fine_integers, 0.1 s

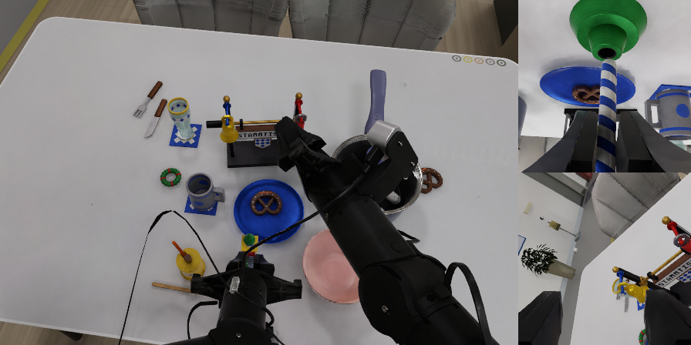R 396 -49 293, 84 49 -24, 7 -54 -84, 50. L 292 3 96, 68 6 -73, -9 100 0, 11. Camera 116 -37 698, 49 7 -87, 14 -99 0
39610,-4874,29290,-18980,4998,-10871,5042,29214,321,9648,-1055,23837,465,1099

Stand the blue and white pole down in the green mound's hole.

39605,-4865,29295,-18973,4999,-10869,5032,29201,234,9179,-1067,23554,442,0
